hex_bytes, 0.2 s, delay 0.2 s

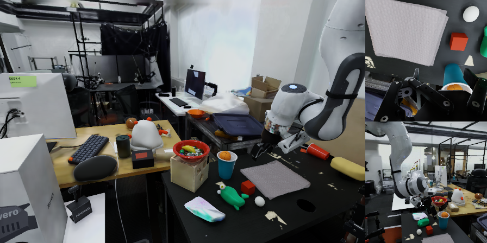R 356 419 689, -3 94 33, -87 14 -47, 88. Camera 597, 0 35 94, 100 0 0

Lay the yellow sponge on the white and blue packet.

88B49F8E683487483A002
